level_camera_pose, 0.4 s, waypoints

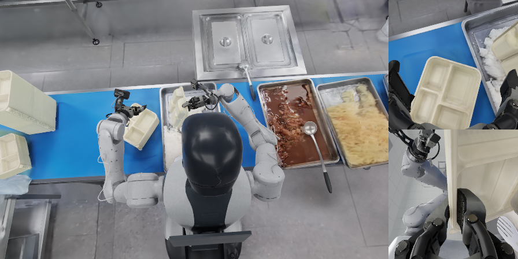R -73 1025 456, -97 9 -25, 8 100 3, 4. L -336 999 463, 17 59 79, 98 0 -21, 121. Camera 1302, -1 95 30, 100 1 0
R482756364403509475508600503004 L416750366517559579598500479121

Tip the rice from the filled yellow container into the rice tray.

R486756366403501476501600500000
